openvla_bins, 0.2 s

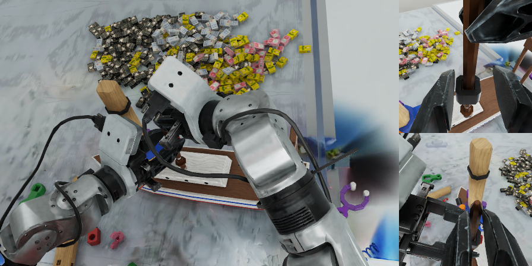R -54 -21 580, -67 -6 74, 51 -76 40, 10. L -44 8 621, 67 -52 53, 74 44 -51, 33. Camera 717, -21 -55 -81

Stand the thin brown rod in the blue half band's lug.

128 128 128 128 128 128 0 128 128 128 128 128 128 92
